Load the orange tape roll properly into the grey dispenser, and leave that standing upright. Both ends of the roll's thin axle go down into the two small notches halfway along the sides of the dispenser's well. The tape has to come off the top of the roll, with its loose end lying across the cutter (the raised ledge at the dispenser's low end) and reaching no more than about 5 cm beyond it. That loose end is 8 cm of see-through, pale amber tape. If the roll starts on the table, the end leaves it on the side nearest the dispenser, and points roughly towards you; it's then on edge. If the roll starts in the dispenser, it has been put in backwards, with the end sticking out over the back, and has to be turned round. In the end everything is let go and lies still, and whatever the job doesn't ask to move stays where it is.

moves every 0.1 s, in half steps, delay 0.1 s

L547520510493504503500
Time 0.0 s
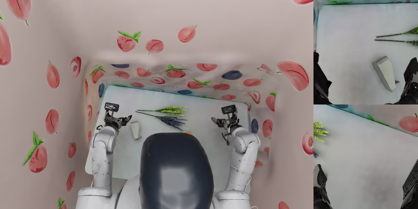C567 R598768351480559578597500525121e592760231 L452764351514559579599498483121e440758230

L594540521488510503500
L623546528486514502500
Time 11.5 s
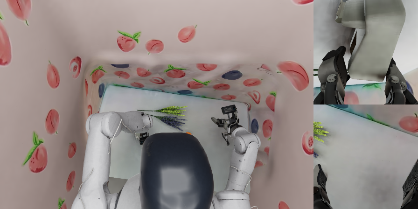C567 R598768351480559578597500525121e592760231 L472812345480596520405486471056e452684308

L499504494
L498504496
L498504496
L499504494
L499504494
L498504496
L498494496
L498486496
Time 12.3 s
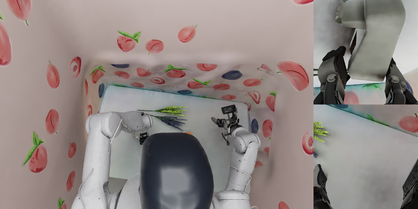C567 R598768351480559578597500525121e592760231 L472812345480596520406486470056e452683308

L506480499507492490490
L513478507516484482490
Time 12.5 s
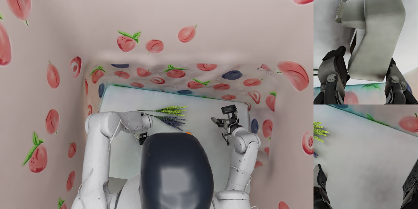C567 R598768351480559578597500525121e592760231 L472811344481596520406488469056e451682308

L518482503518482479490
L523482502518482476490
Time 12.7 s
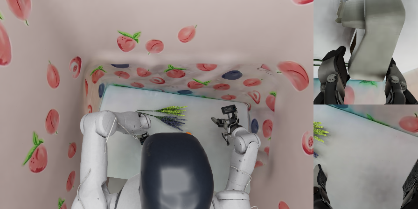C567 R598768351480559578597500525121e592760231 L473809345486596526407497463056e447681308

L529484501518482476490
L532486503518482479490
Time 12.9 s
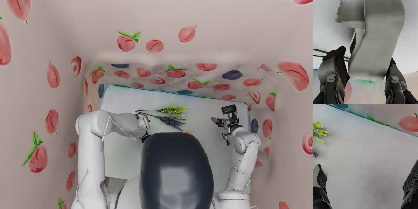C567 R598768351480559578597500525121e592760231 L476807345493595532410508457056e443680307

L537490500516482477490
L537494497515484476490
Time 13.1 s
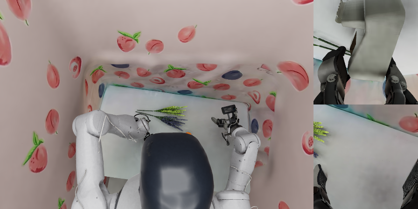C567 R598768351480559578597500525121e592760231 L479806346498592538414518452056e440681307

L537496497516484477490
L538496498516482477490
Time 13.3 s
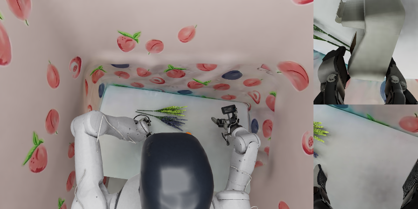C567 R598768351480559578597500525121e592760231 L483805347504589545419529449056e438683307

L541500495515482476490
L537500497516482477490
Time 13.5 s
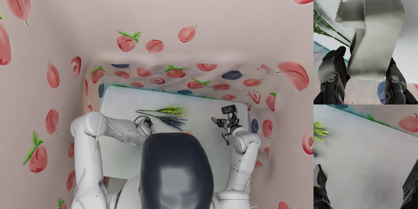C567 R598768351480559578597500525121e592760231 L487805347508586551426539446056e437686307

L534502495516482477490
L534504495518482476490e489550495
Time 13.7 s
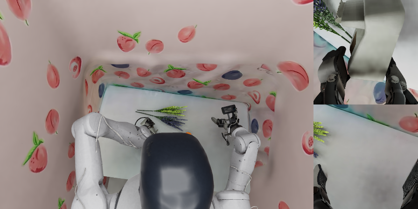C567 R598768351480559578597500525121e592760231 L490804347511581557433549444056e437689307

L527508493516484477490e490554493
L524510490515482476490
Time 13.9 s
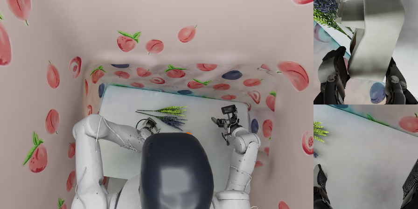C567 R598768351480559578597500525121e592760231 L494804347514576564442558444056e436694306

L515506493508490486490
L508508496509490487490
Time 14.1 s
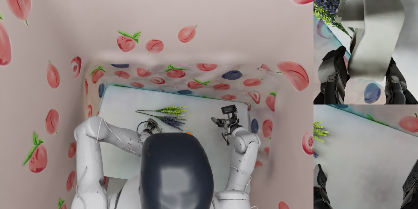C567 R598768351480559578597500525121e592760231 L495805346516572568449565443056e435699306

L510504500517484480490
L504514491514484481490
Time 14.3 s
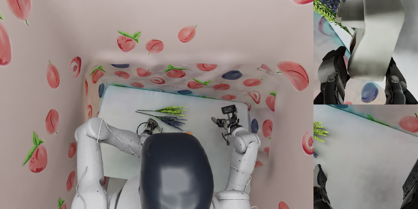C567 R598768351480559578597500525121e592760231 L496805347517567572456571445056e436702305

L498514489513486482490
L496510492512490487490
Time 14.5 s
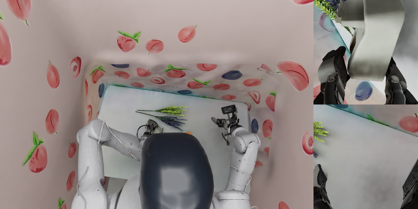C567 R598768351480559578597500525121e592760231 L496806346517562577465577446056e436706304

L497510490513488485490
L496508492515484479490
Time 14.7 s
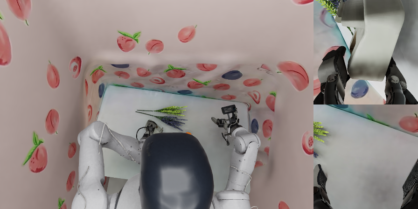C567 R598768351480559578597500525121e592760231 L495807345517557581471581449056e436710303

L496508492509492487490
L499506494
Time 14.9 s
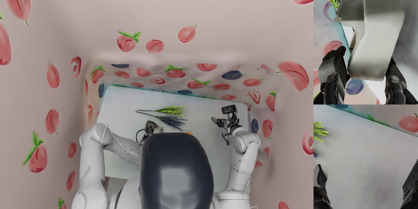C567 R598768351480559578597500525121e592760231 L495808344517552584480585452056e436713302

hold
L503498502
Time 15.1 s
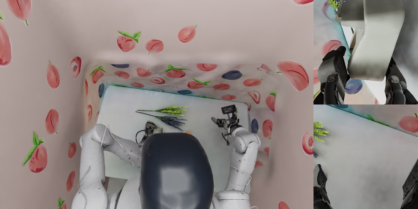C567 R598768351480559578597500525121e592760231 L495808344517551584480586452056e436714302

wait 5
L502502501
L500504500
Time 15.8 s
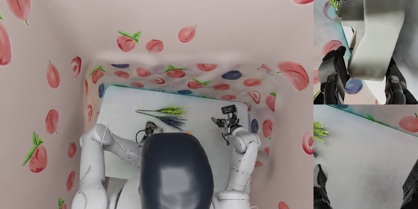C567 R598768351480559578597500525121e592760231 L495808344517551585480586453056e437714302

L501506498
L501506498
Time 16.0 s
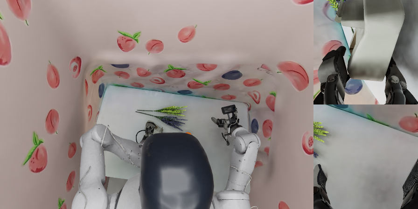C567 R598768351480559578597500525121e592760231 L495808344517551585480586453056e437714301

L500506500
L500506500
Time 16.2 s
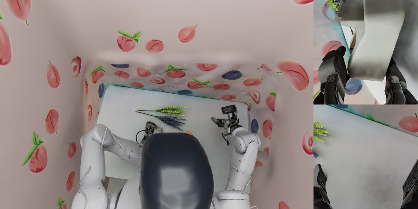C567 R598768351480559578597500525121e592760231 L495809344517551585480586453056e437715301

L500506500e490512493
L500500500
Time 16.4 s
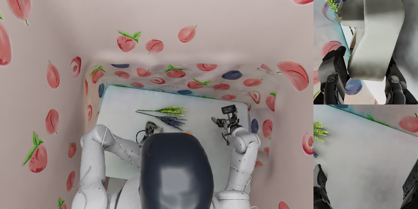C567 R598768351480559578597500525121e592760231 L495809344517550585480586453056e437715301

L500500500
hold
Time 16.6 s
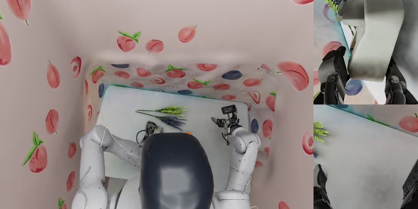C567 R598768351480559578597500525121e592760231 L496809345517550585480586453055e436716301

hold
hold
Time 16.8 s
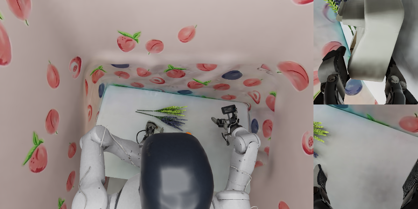C567 R598768351480559578597500525121e592760231 L496809345517550585480586453055e436716301

hold
L498498496500500500514
L496494495500502500507
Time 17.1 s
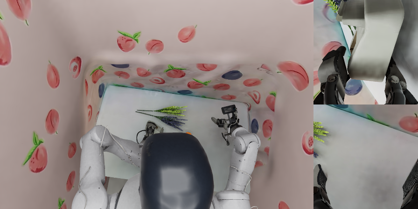C567 R598768351480559578597500525121e592760231 L496809344517551585480586453056e436716301

L496492492500502500513
L493494493502500501507
